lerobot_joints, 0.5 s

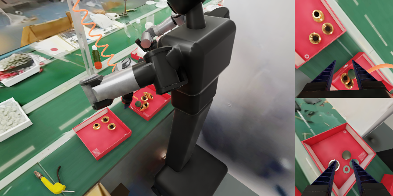R joints -80 -38 100 -61 -99 94 75, 278 -289 79, -55 -44 -71, -77 60 22, 51. L joints -53 55 -73 -127 43 90 -47, 275 180 75, 22 17 -96, 76 -65 6, 57. Camera -317 657 942, 44 -51 -73, -74 -67 2
{"right_j1.pos": -80.0, "right_j2.pos": -37.8, "right_j3.pos": 99.5, "right_j4.pos": -61.5, "right_j5.pos": -98.7, "right_j6.pos": 94.1, "right_j7.pos": 75.0, "right_grip.pos": 50, "left_j1.pos": -52.8, "left_j2.pos": 54.6, "left_j3.pos": -73.0, "left_j4.pos": -127.1, "left_j5.pos": 42.7, "left_j6.pos": 89.9, "left_j7.pos": -47.2, "left_grip.pos": 55}

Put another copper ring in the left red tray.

{"right_j1.pos": -80.0, "right_j2.pos": -37.8, "right_j3.pos": 99.5, "right_j4.pos": -61.5, "right_j5.pos": -98.7, "right_j6.pos": 94.1, "right_j7.pos": 75.0, "right_grip.pos": 49, "left_j1.pos": -55.9, "left_j2.pos": 33.1, "left_j3.pos": -67.1, "left_j4.pos": -108.3, "left_j5.pos": 54.8, "left_j6.pos": 88.9, "left_j7.pos": -62.6, "left_grip.pos": 56}
